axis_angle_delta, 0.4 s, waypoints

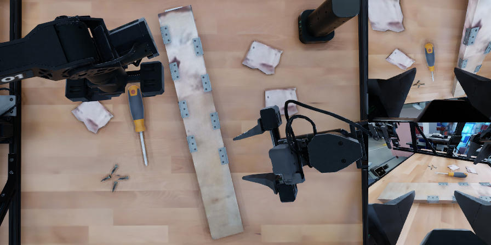R -61 -109 116, -18 87 -46, 97 24 7, 80. L 74 136 114, -21 -14 -97, 6 -99 13, 80. Camera 2 14 750, 2 0 -100, -1 -100 0

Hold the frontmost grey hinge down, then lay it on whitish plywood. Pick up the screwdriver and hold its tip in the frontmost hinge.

right position: 0.0 0.0 0.0
left position: -0.2 -1.2 -1.9; rotation: 0.46 0.82 0.35 13.4
